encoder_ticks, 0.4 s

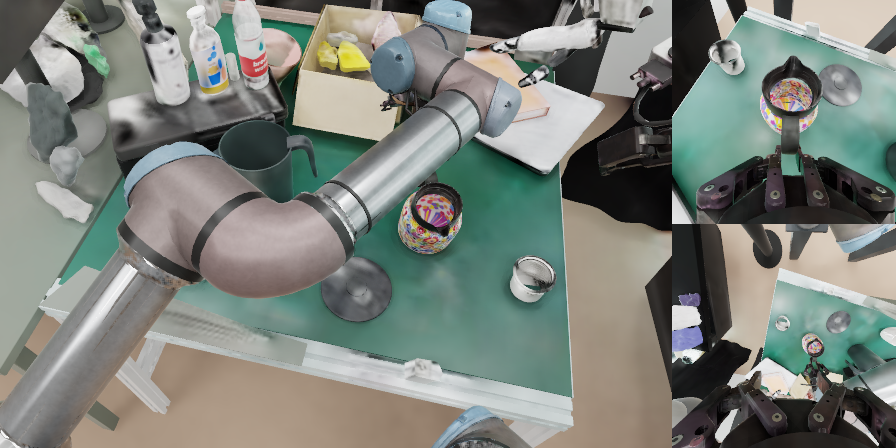R joints 45 -126 110 -95 -70 -42, 381 -367 434, 48 0 -88, -2 100 -1, 87. L joints 46 -29 30 -81 -99 -52, 655 -199 106, -21 0 -98, -15 99 4, 25. Camera -3 -7 858, 58 -2 -82, -1 -100 1
2556,618,3297,971,1254,1569,87,2570,1719,2386,1123,926,1461,25

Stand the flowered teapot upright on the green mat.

2556,618,3297,971,1254,1569,87,2580,1772,2311,1152,934,1475,46
